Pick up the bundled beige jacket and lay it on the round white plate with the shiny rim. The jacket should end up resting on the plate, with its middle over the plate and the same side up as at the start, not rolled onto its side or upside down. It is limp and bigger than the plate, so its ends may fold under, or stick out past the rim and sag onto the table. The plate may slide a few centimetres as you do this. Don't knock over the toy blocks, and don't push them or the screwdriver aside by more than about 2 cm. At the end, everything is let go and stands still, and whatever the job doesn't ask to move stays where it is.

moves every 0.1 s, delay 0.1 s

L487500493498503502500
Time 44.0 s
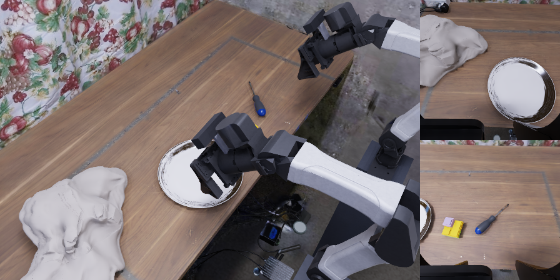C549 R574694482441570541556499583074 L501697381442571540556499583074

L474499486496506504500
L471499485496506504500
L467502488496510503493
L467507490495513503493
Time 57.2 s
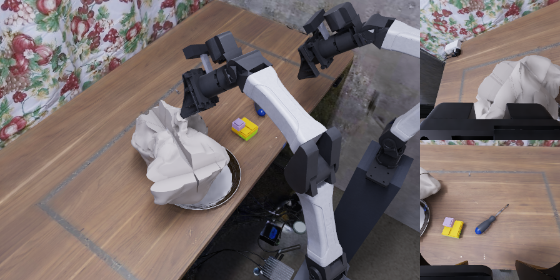C549 R574694482441570541556499583074 L483683422424563517553545572008

L499468513509493515492
L497468513510493515492
L496468513511494514492
L495466512512494514492
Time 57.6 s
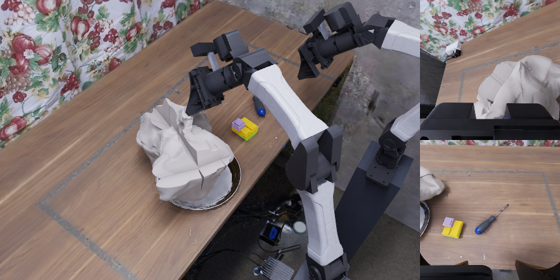C549 R574694482441570541556499583074 L486684425423561516552547571008

L495465512512494514492
L495465512512494514492
L495466513511494514492
L494466511511494514492
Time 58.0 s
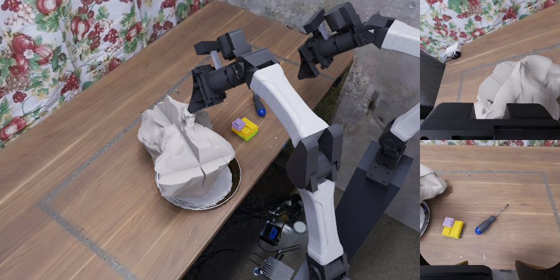C549 R574694482441570541556499583074 L487685427422560517552547571008

L493464508512494514493
L492463505512494513492
L492463503511494513493
L492464502511494512492
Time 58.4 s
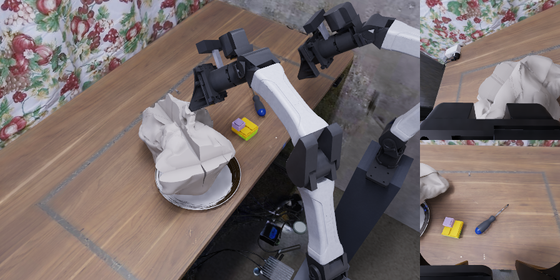C549 R574694482441570541556499583074 L487685429421559517551547572008

L492464502511494512492
L493466502511495511493
L494468502510496510492
L496472501508497508493
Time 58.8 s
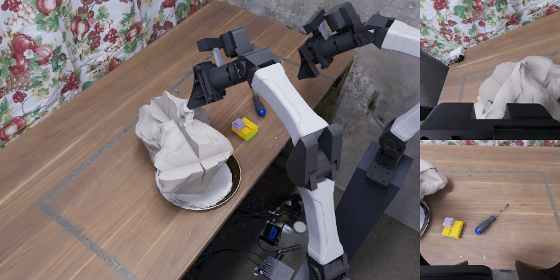C549 R574694482441570541556499583074 L485682430417554517546548574008

L498476499507498506492
L500481497505499504492
L501487497503500502492
L501494498
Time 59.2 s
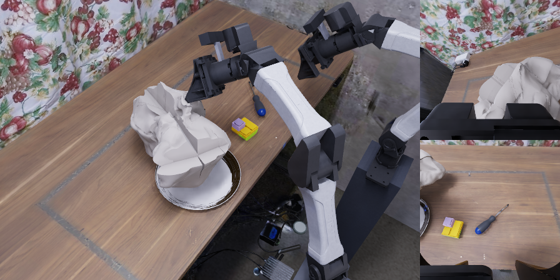C549 R574694482441570541556499583074 L485676430414548518542546578008

L501502500
L501507501
L501508502
L501508502
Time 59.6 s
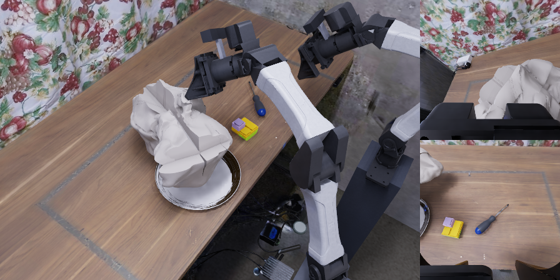C549 R574694482441570541556499583074 L485674429414547518541545579008

L501507501
L501507501
L501507502
L501507502
